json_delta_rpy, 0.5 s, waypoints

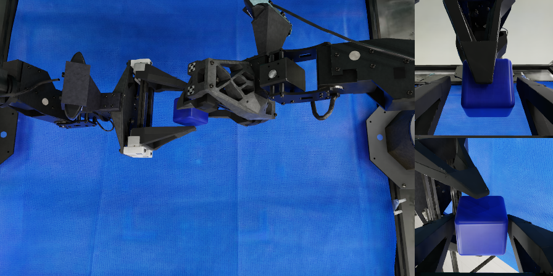R 10 0 219, 2 71 -71, -2 -71 -71, 41. L 7 9 217, -2 -98 19, -100 2 -1, 54. Camera -138 -4 677, 21 -3 -98, 1 -100 4

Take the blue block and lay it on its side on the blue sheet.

{"right": {"position": {"x": 0.2, "y": 0.0, "z": 0.0}, "rotation": {"roll": 0.1, "pitch": 0.0, "yaw": 0.0}, "grip": 0.43}, "left": {"position": {"x": -3.0, "y": -2.6, "z": -2.4}, "rotation": {"roll": 0.6, "pitch": 0.2, "yaw": -0.3}, "grip": 0.42}}
